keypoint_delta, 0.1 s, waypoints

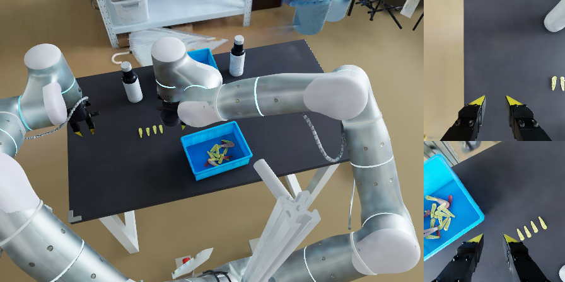R -128 990 702, -1 100 0, -97 -1 26, 34. L -466 990 668, 0 100 -1, 97 0 25, 33. Camera 1091, 0 85 53, 100 0 0

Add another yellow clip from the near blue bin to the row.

R596501465501500483505501516 L501500500505500501496500499
